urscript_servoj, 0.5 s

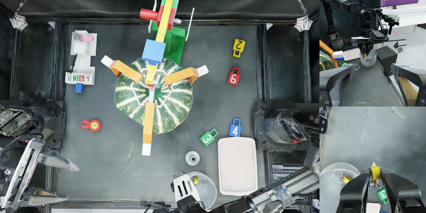R joints 33 12 0 -19 67 19, -187 -55 163, 15 32 -94, 92 30 25, 13. L joints -50 -53 47 -126 -38 124, -137 211 343, -34 -90 -27, -94 35 -1, 62. Camera 0 -2 853, 9 0 -100, 1 -100 0
servoj([0.5696, 0.2179, -0.0040, -0.3396, 1.1638, 0.3238]) # right
rq_move(202) # right
servoj([-0.8731, -0.9249, 0.8286, -2.2009, -0.6583, 2.1705]) # left
rq_move(2) # left

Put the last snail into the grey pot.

servoj([0.6259, 0.2214, 0.0837, -0.0047, 1.2597, 0.0896]) # right
rq_move(255) # right
rq_move(7) # left
